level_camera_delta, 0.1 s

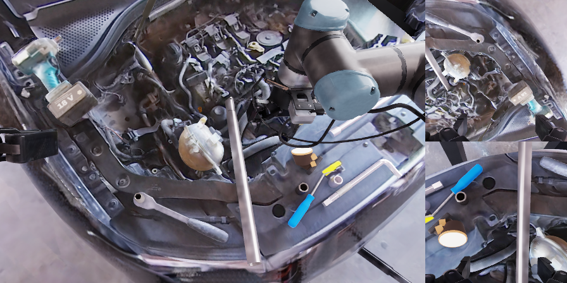R 154 648 310, -7 98 -17, -100 -8 -5, 88. L -247 355 158, 0 86 50, -100 -1 1, 88. Camera 793, 1 92 39, 100 -1 0

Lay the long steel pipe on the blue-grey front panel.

R433562481493497491500
